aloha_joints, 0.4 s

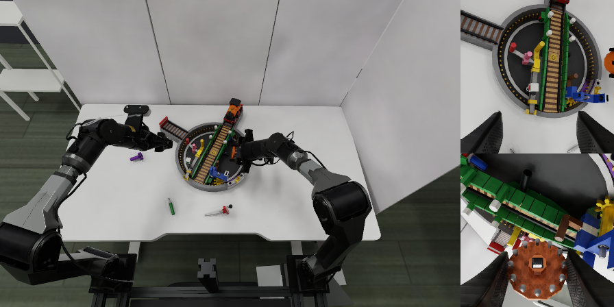R joints 21 101 -63 50 33 73, 363 -67 143, 33 57 -75, -93 9 -35, 45. L joints -15 78 -70 -19 55 3, 323 161 261, 40 -40 -83, -26 -91 32, 58. Camera -106 -36 939, 51 -2 -86, 1 -100 3
[-0.270, 1.362, -1.216, -0.323, 0.965, 0.051, 0.58, 0.370, 1.768, -1.103, 0.880, 0.579, 1.269, 0.46]

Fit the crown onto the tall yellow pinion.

[-0.231, 1.187, -1.132, -0.117, 0.896, 0.016, 0.59, 0.422, 1.722, -1.068, 0.691, 0.478, 1.238, 0.00]
